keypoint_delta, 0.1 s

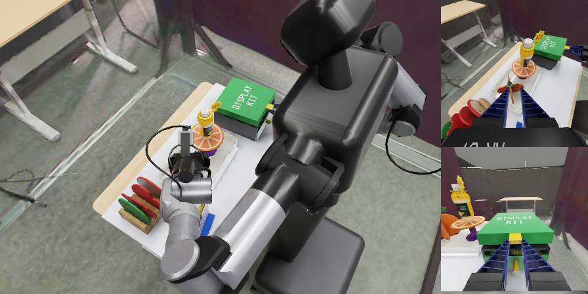R 209 1045 876, -88 4 47, 47 0 88, 26. L -95 923 585, -4 58 82, 100 1 5, 27. Camera 1182, 0 84 55, 100 0 0

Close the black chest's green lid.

R502507500502500504498500496 L500500500504499501495499500
